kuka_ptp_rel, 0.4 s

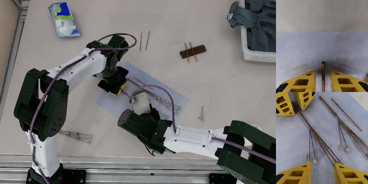R joints 66 104 53 -5 32 33, 245 27 36, 67 21 -71, 35 -93 6, 24. L joints -27 119 84 -55 9 -83, 329 110 16, -8 -14 -99, 84 -55 0, 14. Camera 0 -4 856, 35 5 -93, 3 -100 -4

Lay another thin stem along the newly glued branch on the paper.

R: PTP_REL {A1 -5.35, A2 -5.52, A3 1.59, A4 -4.34, A5 -6.00, A6 -5.31}
R: GRIP(24.5)
L: PTP_REL {A1 0.05, A2 -1.71, A3 0.30, A4 -0.89, A5 0.24, A6 0.06}
L: GRIP(12.6)
